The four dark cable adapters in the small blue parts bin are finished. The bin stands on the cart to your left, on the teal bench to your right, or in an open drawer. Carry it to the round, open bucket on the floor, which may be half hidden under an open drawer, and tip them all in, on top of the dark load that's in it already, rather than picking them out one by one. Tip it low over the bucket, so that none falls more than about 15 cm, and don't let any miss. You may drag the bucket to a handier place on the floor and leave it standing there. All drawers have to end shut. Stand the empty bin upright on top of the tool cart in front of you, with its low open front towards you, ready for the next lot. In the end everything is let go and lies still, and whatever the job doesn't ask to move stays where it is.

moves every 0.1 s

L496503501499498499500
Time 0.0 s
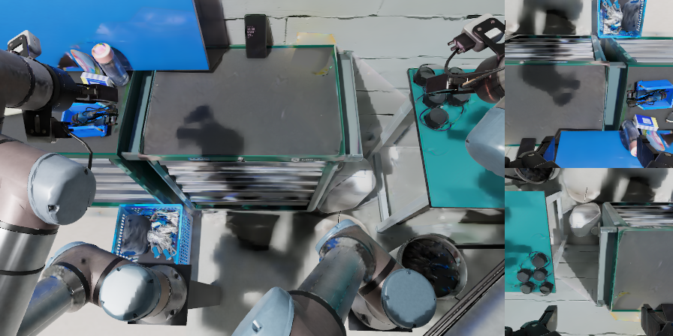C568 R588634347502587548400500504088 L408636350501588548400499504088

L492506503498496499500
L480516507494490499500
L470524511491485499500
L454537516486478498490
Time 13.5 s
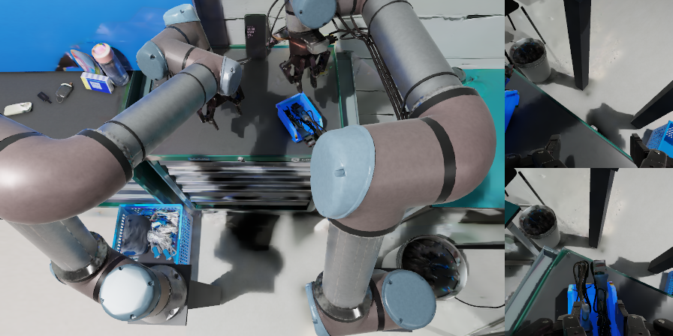C568 R524690392514593467408500460037 L468703371527588462418500443080

R433551535482490490493 L447498468501496501511
R448540527486493492500 L466500479
R461530520490495494500 L480501487
R475520512494497496500 L489501493
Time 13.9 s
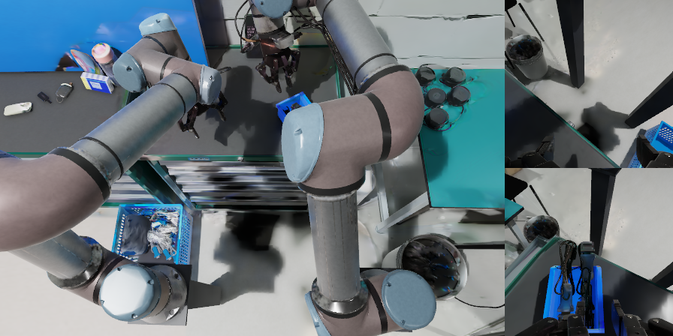C568 R511700399523587456411500454031 L457702366527589463420500440088

R485512507496498498500 L495501496
R492506503 L497500498
R496503502 L499500499
R498502501
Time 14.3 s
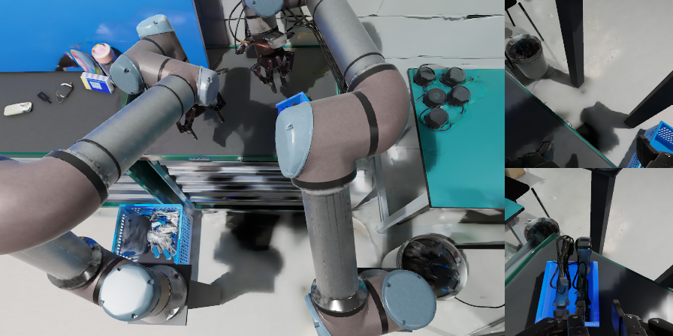C568 R508702401524586454412500453031 L456703365527589463420500440088

hold
hold
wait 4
R502505496
R504510492
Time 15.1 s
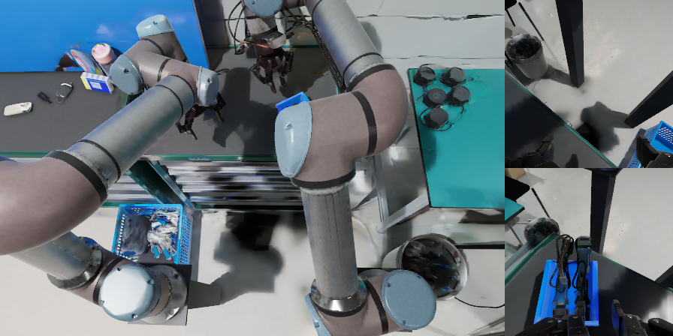C568 R508703401525585454412500453031 L456703365527589463420500440088

R510525481
R515535471
R519546464
R522552459
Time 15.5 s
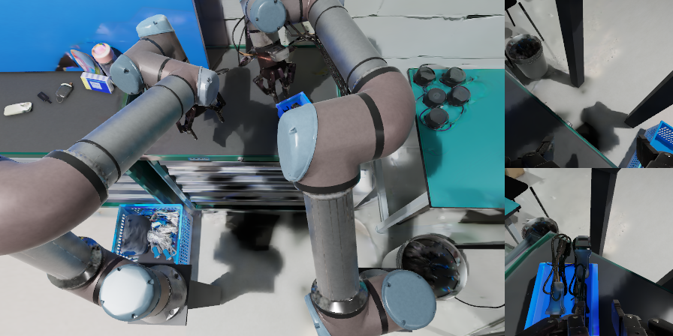C568 R510709396525585454412500452031 L456702365527589463420500440088

R520550462501501500500
R518546467
R514537474
R511529481
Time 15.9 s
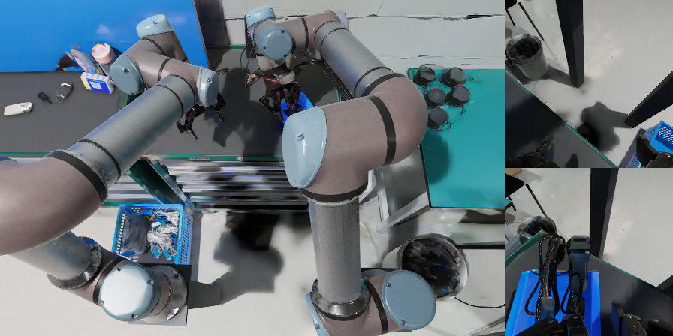C568 R514722386524585454412500453031 L457702365527589463420500440088

R508520487
R506513491
R504507495500500500469
R503503497500500500469
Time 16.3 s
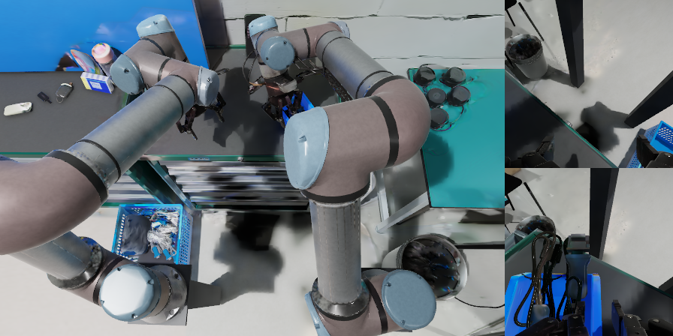C568 R516726384524585454412500453031 L457702365527589463420500440088

R502500498500500500469
hold
R501499499500501500484
R501499499500501500490
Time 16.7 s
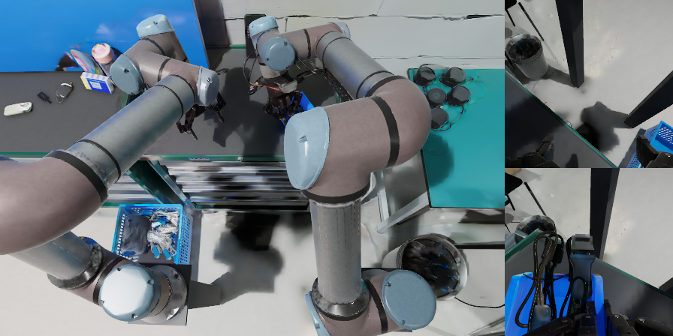C568 R516727384525585454412500453010 L457702365527589463420500440088

R501496499500501500490
R501493499500501500490
R500481499
R500469500
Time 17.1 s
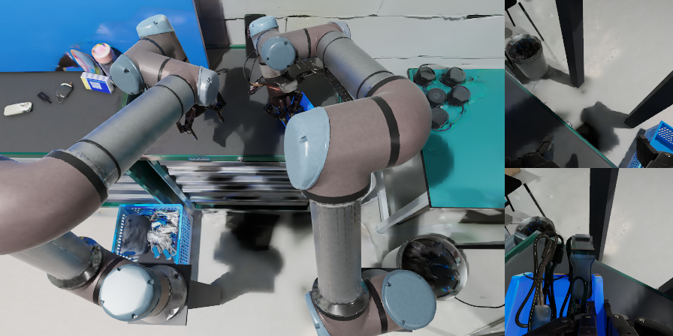C568 R516725383524585454412500453010 L457702365527589463420500440088

R500456501
R500448501
R500452501
R500458501
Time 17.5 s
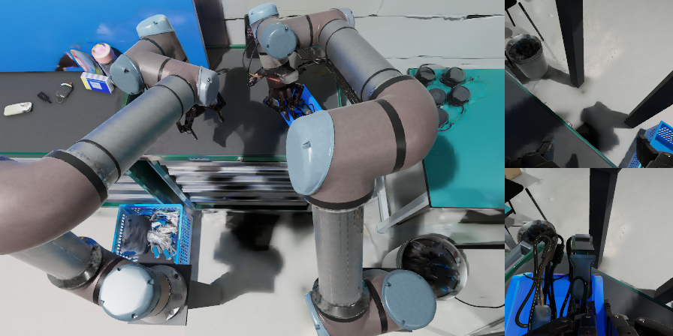C568 R516715383524585454412500453010 L457702365527589463420500440088

R500471500
R500481500
R500488500
R500493500
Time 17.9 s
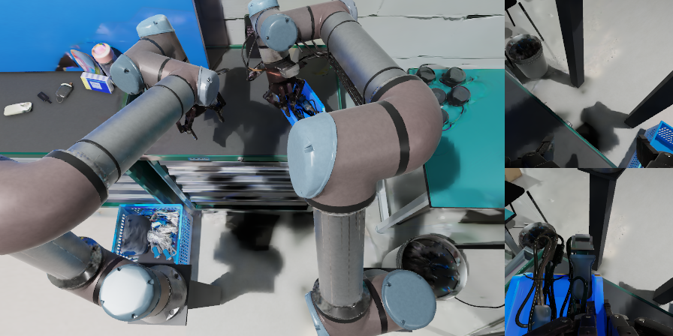C568 R516710383524585454412500453010 L457702365527589463420500440088

R501495501
R501496501
R500498501
hold
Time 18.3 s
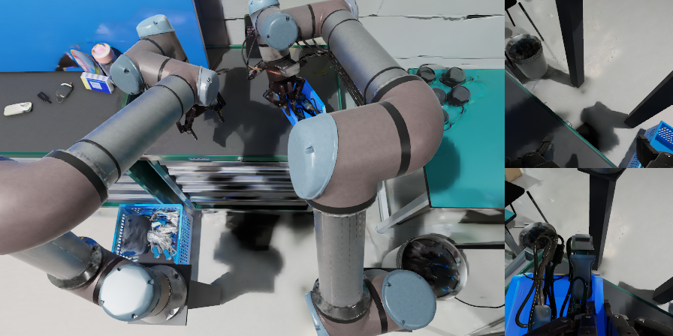C568 R516709384524585454411500454010 L457702365527589463420500440088

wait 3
R504500498
R508500496500502500490
R518498489500505500490
R528497483500508500490
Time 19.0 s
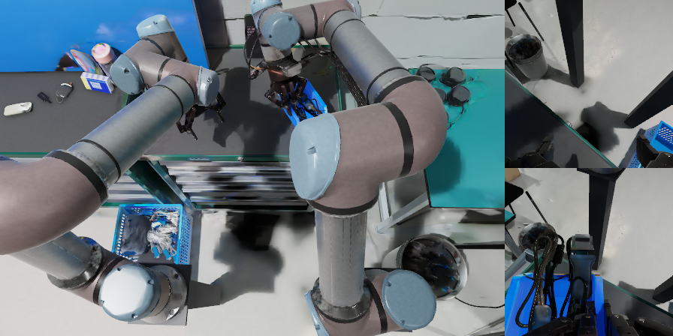C568 R518709383523586454411500455010 L457703365527589463420500440088

R543495474500513500490
R555494466500517500490
R569494458500522500490
R578495451501526500490
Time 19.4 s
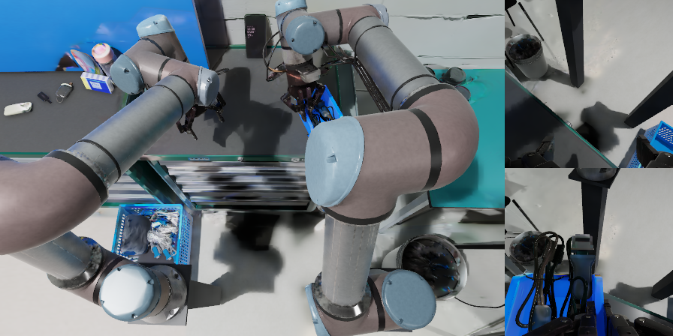C568 R530707375517586451405500467010 L457703365527589463420500440088

R584498446501529501490
R587501443501531501490
R587506440501533501490
R587510439501534500490
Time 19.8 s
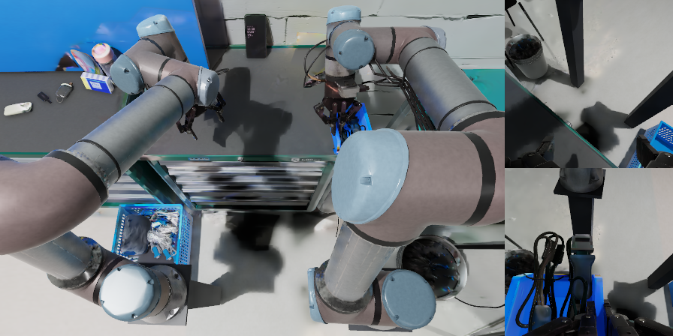C568 R551707362504586450400500492010 L457703365527589463420500440088

R585515438501536500490
R584520437501537500490
R582527437501538500490
R581532437501538500490
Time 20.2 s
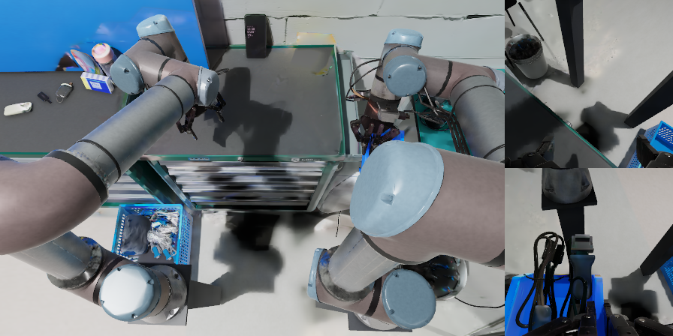C568 R568710349491587451402500519010 L457703365527589463420500440088

R578538439502538499490
R576543440502538499490
R574549442502538499490
R573554443502537499490
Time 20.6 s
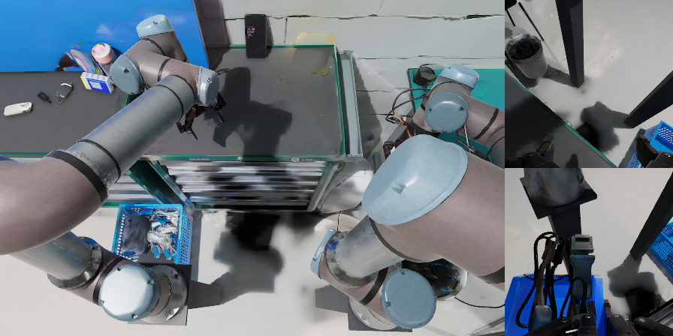C568 R590721332475588459415500552010 L457703365527589463420500440088

R571559445502537499490
R569563447502536499490
R567568450502534498490
R565571453501533498490
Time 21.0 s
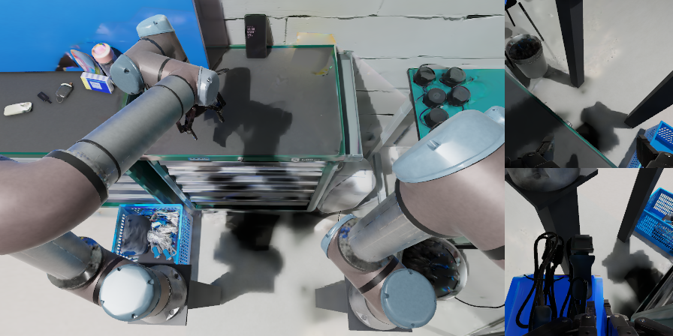C568 R607735320466589470434500575010 L457703365527589463420500440088

R564575457501531498490
R563577459501530498490
R562580463501528498490
R562582465502527497490
